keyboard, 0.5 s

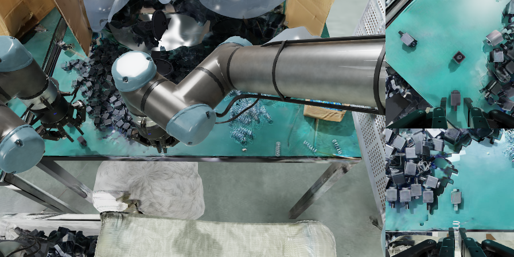R -131 673 327, 0 100 0, 100 0 -5, 10. L -377 665 374, -1 100 0, 75 1 67, 28. Camera 716, -6 87 49, 100 7 0

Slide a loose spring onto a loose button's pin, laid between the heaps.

R> f8 w1 x10
